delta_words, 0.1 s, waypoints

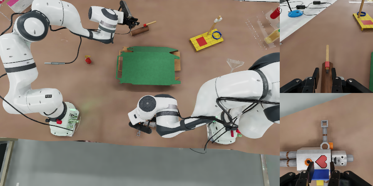R 39 1003 116, 0 100 -4, -94 2 33, 37. L -14 985 793, 75 59 31, 39 -1 -92, 29. Camera 1114, 1 96 26, 100 -1 0

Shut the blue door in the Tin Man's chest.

R right 4 up 4 away 2 tipaway 1 open 1 L right 1 tipaway 0 open 1
